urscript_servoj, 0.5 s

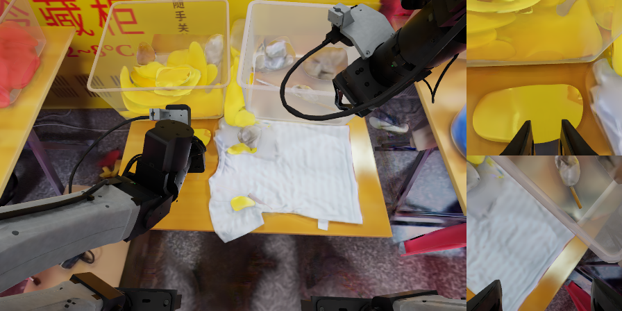R joints 10 89 90 -71 0 -28, 337 -172 220, 34 6 -94, 59 -79 17, 64. L joints -26 82 23 20 -20 -19, 333 133 57, 81 -1 -58, 3 -100 5, 21. Camera 48 9 551, 45 3 -89, 4 -100 -2
servoj([0.1762, 1.5469, 1.5650, -1.2305, 0.0046, -0.4925]) # right
rq_move(89) # right
servoj([-0.4582, 1.4251, 0.4017, 0.3574, -0.3546, -0.3349]) # left
rq_move(201) # left

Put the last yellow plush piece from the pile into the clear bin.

rq_move(87) # right
servoj([-0.4652, 1.5241, 0.3691, 0.4211, -0.3903, -0.3611]) # left
rq_move(202) # left
